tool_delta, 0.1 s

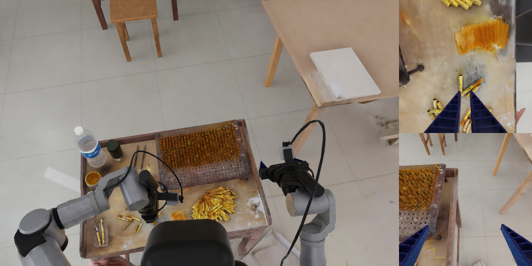R 260 1054 467, -16 60 78, 98 1 19, 103. L -178 1167 313, 18 98 1, 6 0 -100, 15. Camera 1248, -1 88 48, 100 2 0

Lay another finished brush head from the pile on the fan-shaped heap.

R500500500500500500500 L466502496498498511499
